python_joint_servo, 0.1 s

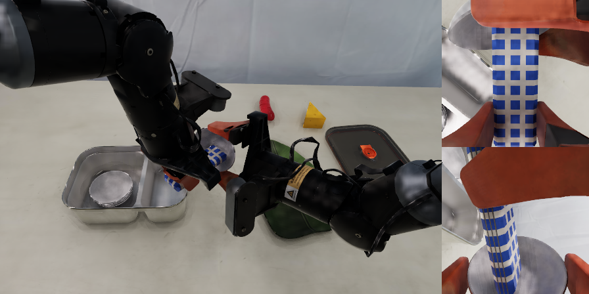R joints 34 104 -30 -19 -58 -70, 319 -6 151, 63 75 -20, 28 3 96, 77. L joints -43 99 -76 -2 62 5, 273 44 152, 14 -14 -98, -71 -71 0, 33. Camera -7 -6 485, 71 -1 -70, 1 -100 2
right.servo_j([0.601, 1.811, -0.531, -0.335, -1.019, -1.215])
right.gripper.move(0.077)
left.servo_j([-0.753, 1.720, -1.332, -0.037, 1.074, 0.081])
left.gripper.move(0.033)

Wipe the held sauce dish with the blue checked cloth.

right.gripper.move(0.065)
left.servo_j([-0.742, 1.722, -1.373, -0.038, 1.105, 0.099])
left.gripper.move(0.020)
